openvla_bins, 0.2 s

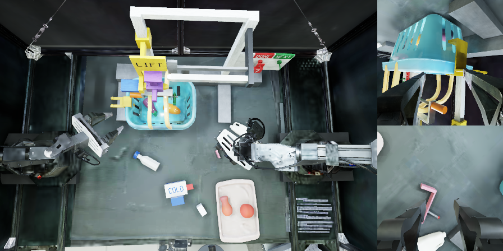R 120 88 805, -29 7 96, -70 -70 -16, 38. L -253 -7 760, 60 -41 69, -69 -69 19, 54. Camera 899, 3 -14 -99

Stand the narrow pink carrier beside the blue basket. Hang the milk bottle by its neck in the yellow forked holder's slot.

150 124 135 103 132 163 162 128 133 132 91 148 117 235
